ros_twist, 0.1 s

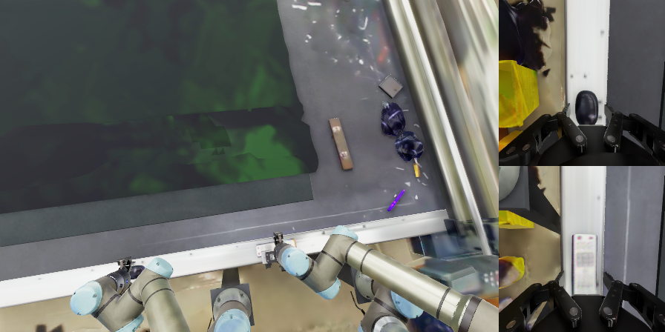R 200 85 20, 0 0 -100, 100 0 0, 81. L 199 676 20, 0 -1 -100, 100 2 0, 74. Camera 372 266 1057, 19 -11 -98, -14 -99 8

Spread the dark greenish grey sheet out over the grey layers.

right_twist: {linear: {x: 0.013, y: -0.009, z: 0.148}, angular: {x: 0.00, y: 0.00, z: 0.00}}
right_gripper: {position: 0.081}
left_twist: {linear: {x: 0.019, y: -0.005, z: 0.149}, angular: {x: 0.00, y: 0.00, z: 0.00}}
left_gripper: {position: 0.075}
